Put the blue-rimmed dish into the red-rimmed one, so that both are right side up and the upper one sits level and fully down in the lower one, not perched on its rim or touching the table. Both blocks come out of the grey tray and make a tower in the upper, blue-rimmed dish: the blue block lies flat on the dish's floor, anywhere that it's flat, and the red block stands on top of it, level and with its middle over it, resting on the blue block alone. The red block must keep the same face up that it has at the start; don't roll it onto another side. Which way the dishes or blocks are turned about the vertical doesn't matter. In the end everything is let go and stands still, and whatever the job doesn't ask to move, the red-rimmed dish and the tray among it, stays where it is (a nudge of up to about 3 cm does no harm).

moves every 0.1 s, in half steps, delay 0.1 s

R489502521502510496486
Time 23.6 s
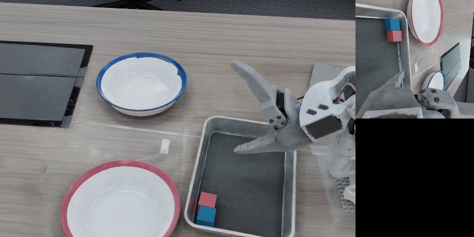C545 R517601348423564507562577481115

R481506539501520490486
R476510558503526482469
R471510566503526482477
R469510568501526482465
R467510569499522484477
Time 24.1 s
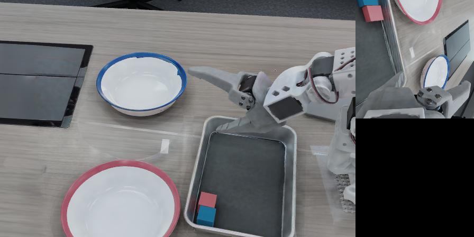C545 R511603361433571522565570471079

R467508569499518484467
R469508566499516484478
R474506552499510488476
R481506539499508490486
R491504519498504494492
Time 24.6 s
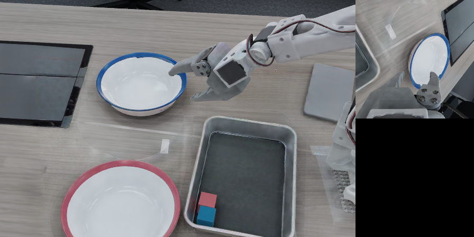C545 R503604377445577531567563461036

R498504506
R502504500
hold
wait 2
R496514506498502496500
R493524517498504496500
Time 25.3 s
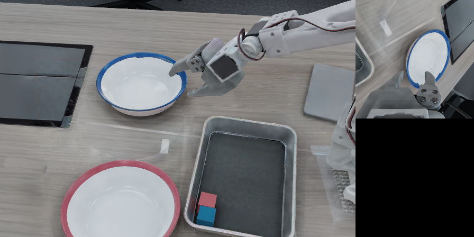C545 R502605378447579531568562460031

R487528517
R483526513
R483522509
R483518509
R488510507500500500470
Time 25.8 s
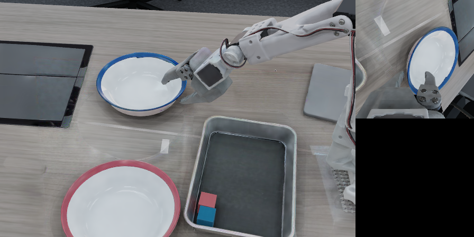C545 R499611382449580531569560458031

R494504502500500500470
R498500500500500500481
hold
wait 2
R498476500
R500452500
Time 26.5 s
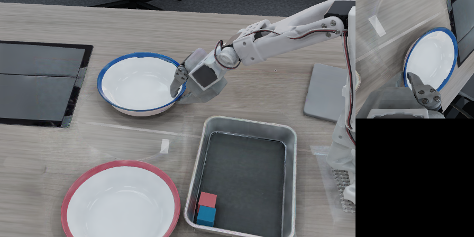C545 R498612383450581531569559458003

R497432492502496502499
R491420485505494508499
R488444449503480508499
R486470417502468506499
R488488391500458504499
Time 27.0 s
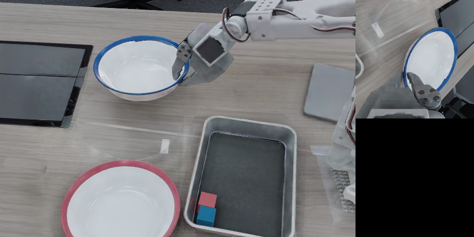C545 R498599376448581527572559463003

R492494386500454502499
R490494382500450504499
R488492383500450506499
R492496386500452504499
R494494390500454506499
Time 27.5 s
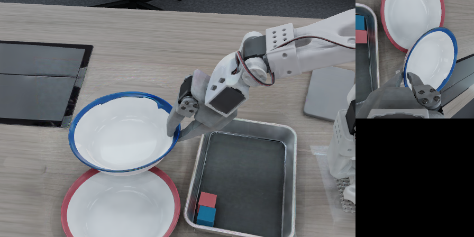C545 R496600348443582504582557494003

R498500418500466504499
R502506440500476504499
R500502470498488504499
R501498486
R498496496
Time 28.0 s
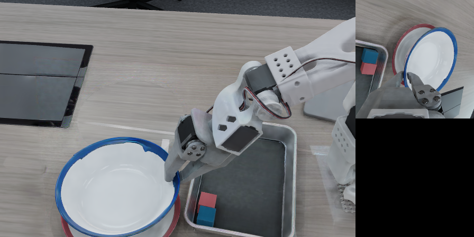C545 R496601333443581491580558513003

R498496496
R498494496
R498494496
R498496496
R500496496
R500496496
hold
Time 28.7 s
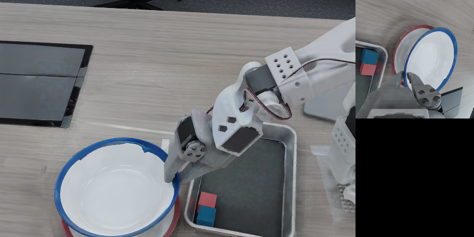C545 R496601332442581491580559513003

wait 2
R500508498502500496499
R502518496502498494499
R500524496501498492499
R502526496501498492499
R502524498501498492499
R500522498502498494499
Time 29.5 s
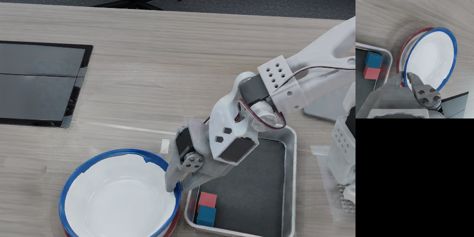C545 R496605331447584491583554515003

R500516498502500496526
R500508498500500498526
R498504500500500500520
R498502500500500500505
R500504502
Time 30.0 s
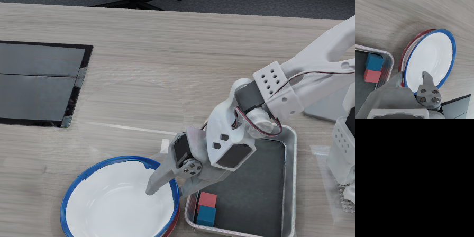C545 R496607331447585490583553516027

R502504500
R502504500
hold
R510486503
R520468505
R532478502493510488500
R538498499490522477500
R544522495487532463500
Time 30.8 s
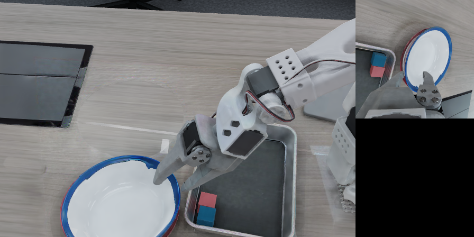C545 R500603331450586490586550509028

R547534491487540457500
R543536491493538458500
R538532493497534464500
R522518498501518480500
R510506499501504492500
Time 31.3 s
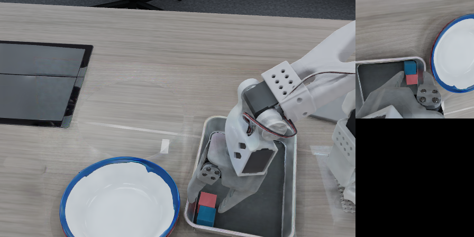C545 R510610329477597494595520476028

R504502500
hold
R504504502
R504502502
R504502502
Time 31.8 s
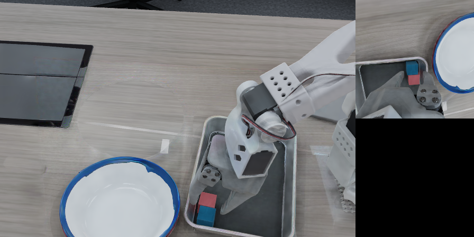C545 R510611329479598494595519476028

hold
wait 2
R500510502
R502524504
R502530502
R502534502
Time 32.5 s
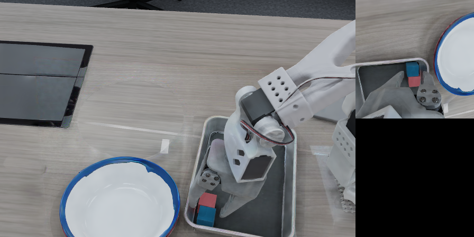C545 R510613329479598494595519476028

R500524502
R502514502
R498506502500502502473
R498504502500502502473
R498502502500502500481
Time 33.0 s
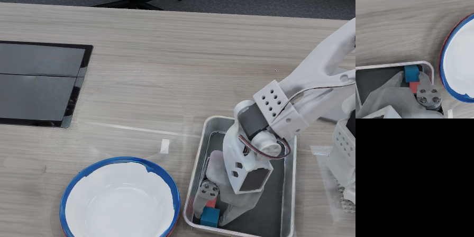C545 R510617329479597494595519476020

R500502502500502500481
R500502502500502500481
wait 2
R500478502
R500454502
R490432499
R480422497498500506490
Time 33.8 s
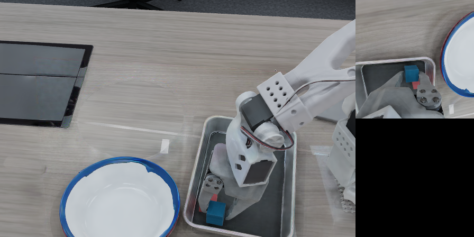C545 R512613330483598495596516475020

R448444496499504510490
R421468496499506510490
R408488501500508506490
R396492499499508510490
R420514506500508506490
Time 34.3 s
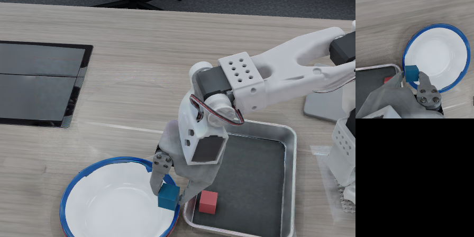C545 R495603328477597495594520471020

R441532510500508502490
R471546516502508496490
R489546515502506494490
R497534512
R496520506
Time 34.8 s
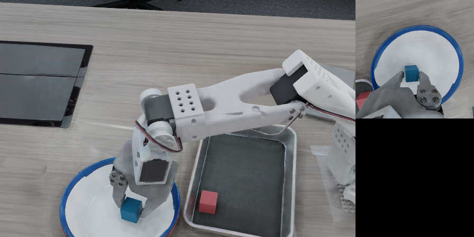C545 R486614330481598497593517467020

R496506504
R498500504
R500500504
R500500504
R500500504
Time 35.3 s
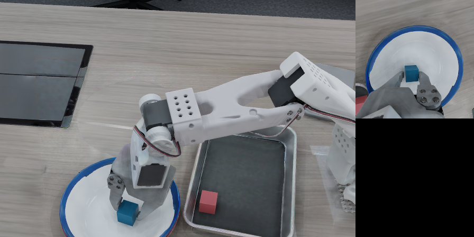C545 R485615330478598497592519466020

R500500504
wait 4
R500500502500500500514
R500504502
R502500500500500500519
R506494494500496502510
R504470494500496504506
R500446494498498506500
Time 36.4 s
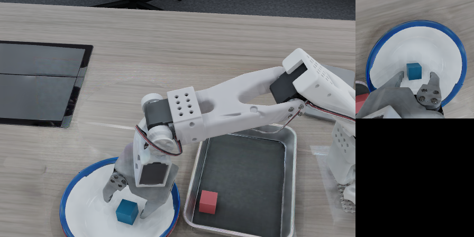C545 R486615331480598497592518465039

R510440495499496508500
R520444499499494508500
R561476506502488500488
R589500510502482500488
R605516512504482498491
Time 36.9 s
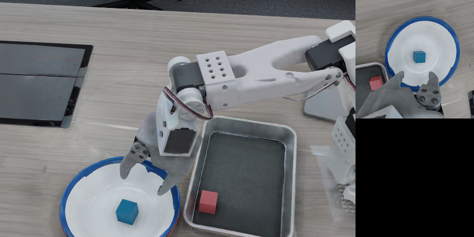C545 R494605333477597497593521469034

R607518514504482498500
R571524509502486498500
R532530502502492500500
R508516497
R504502498
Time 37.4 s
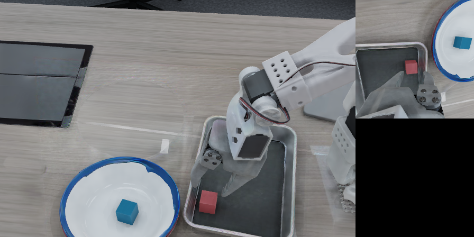C545 R511611336480598497596519477028

R496496496
R496496496
R496496496
R496496496
R498496496
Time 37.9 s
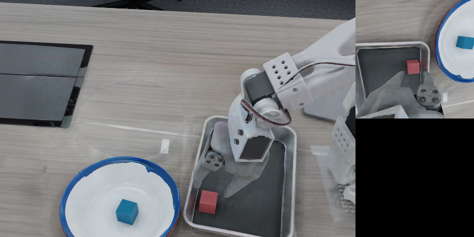C545 R512611336480598497596519478028

hold
hold
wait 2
R502510498
R504522496
R506532498
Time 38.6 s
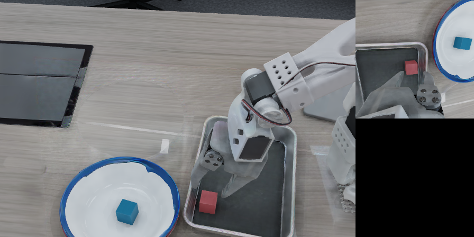C545 R511612335477597496595521478028

R506538498
R506528500
R504516500
R502508500500500498472
R502506500500500498472
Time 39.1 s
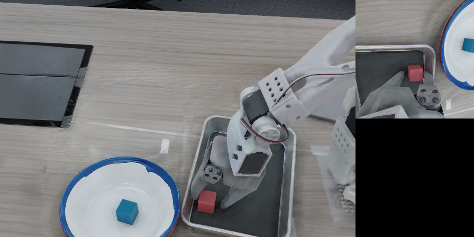C545 R511617335478597496595521478024

R502504500500500498482
R502504500500500498482
R502504500500500498482
R504504500
hold
R502504500
R502504500
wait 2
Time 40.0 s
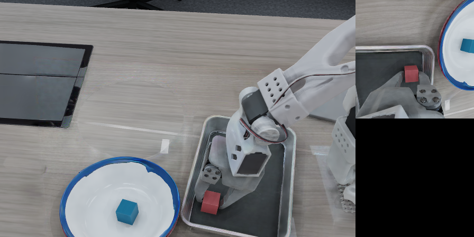C545 R510617335477597496595522478020

hold
R502480500
R502460500
R492436499
R482420497499500508490
R459434493497500512490
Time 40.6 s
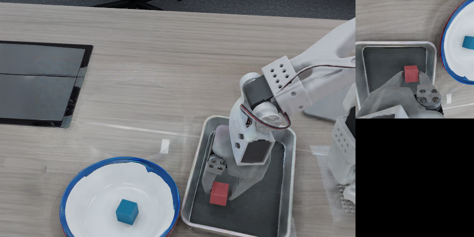C545 R513611336484599497597515479020

R439452490499500514490
R417474488499500512490
R397484485499500514490
R405492485499500510490
R415492488499502510490
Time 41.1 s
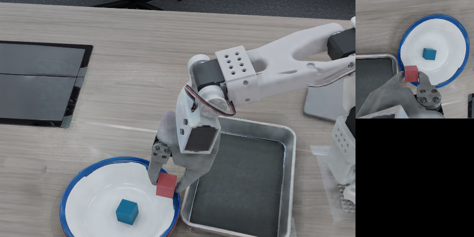C545 R494604332477597496595522479020

R443502494500502504490
R466510496500502500490
R484500499
R492488503
R494484502
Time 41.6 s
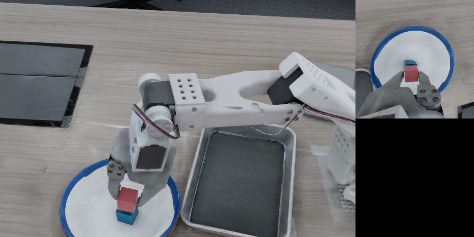C545 R485608330479598497596520480020

R496484502
R496486502
R496486502
R496488500
R498492500
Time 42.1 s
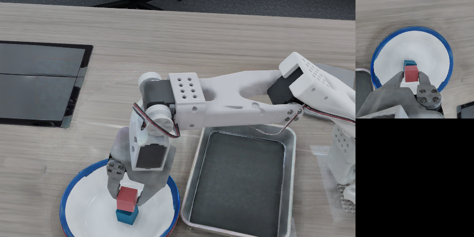C545 R485608330478598497596521480020

R498494502
hold
hold
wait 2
R500506502500500498508
R498512502
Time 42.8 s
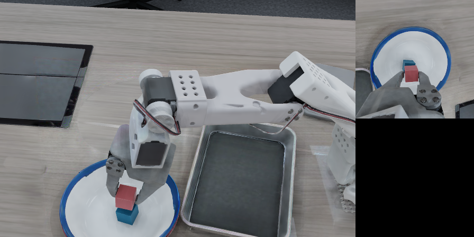C545 R484607330477597497595522480020

R498514500
R500516500
R500514500
R502514500
R500506500
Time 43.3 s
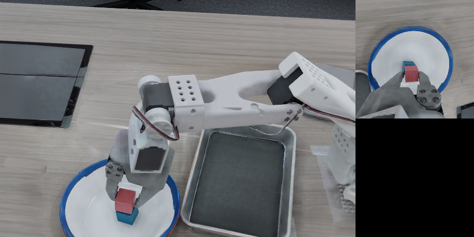C545 R484609330477597497596522480020

hold
hold
hold
R500504500500500500514
R500506500
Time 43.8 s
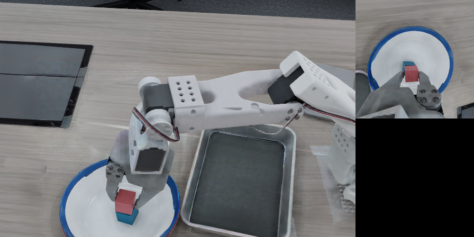C545 R484609330477597497595522480022

R506502500500498498522
R512496497500498498514
R508472497498498504509
R504450498499498508500
R511444513497504514500
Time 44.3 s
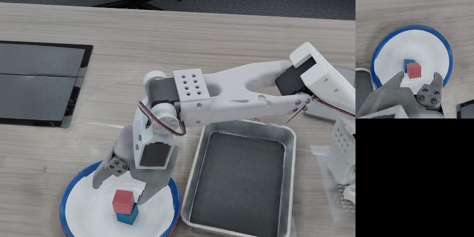C545 R485606331476597496595523480045

R522450528497510516500
R527472540497514514500
R525488540499514512500
R516498523498508506500
R504500506
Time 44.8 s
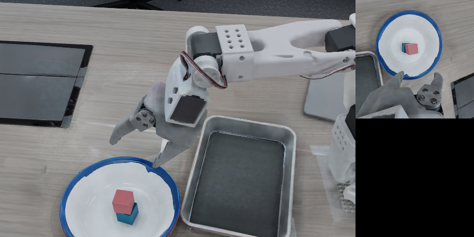C545 R490597338463593497589534471045

hold
hold
hold
hold
hold
hold
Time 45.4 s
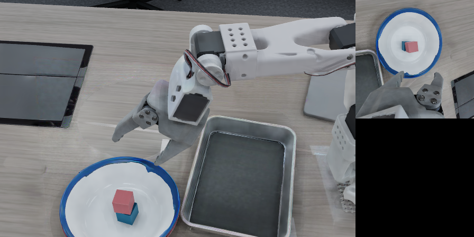C545 R491597338463593497589535470045

hold
hold
hold
hold
hold
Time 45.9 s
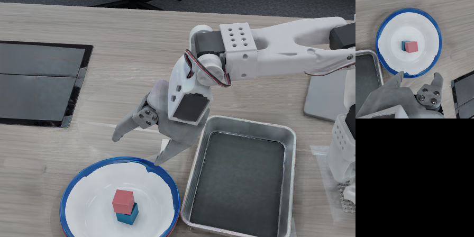C545 R490597338463593497589535470045

hold
hold
hold
hold
hold
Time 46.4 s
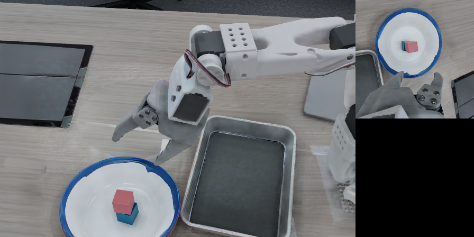C545 R490597338463593497589535470045

done
